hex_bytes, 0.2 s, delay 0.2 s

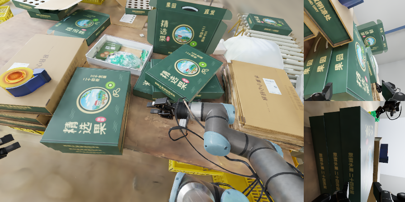R 39 529 339, -90 35 27, -36 -93 3, 48. L -441 525 175, 69 27 67, 38 -92 -2, 87. Camera 767, 6 81 58, 100 -8 0

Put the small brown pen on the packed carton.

80B8037D27FC80280DA188038077EA800800800000
